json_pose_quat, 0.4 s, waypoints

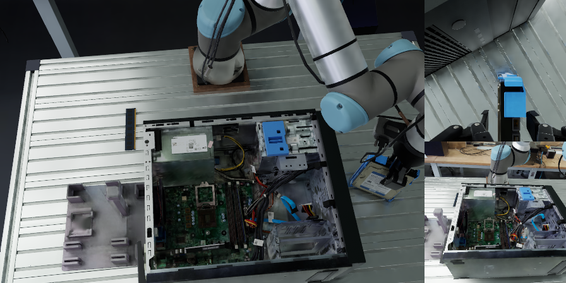R 424 350 113, 0 0 -100, -86 50 0, 53. Camera 751 -93 974, -46 4 -89, 10 100 0
{"arm": {"position": [0.424, 0.350, 0.113], "rotation": [0.001, -0.498, 0.867, -0.002], "gripper": 0.053}}

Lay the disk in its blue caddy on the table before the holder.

{"arm": {"position": [0.424, 0.350, 0.100], "rotation": [0.000, -0.499, 0.867, -0.002]}}
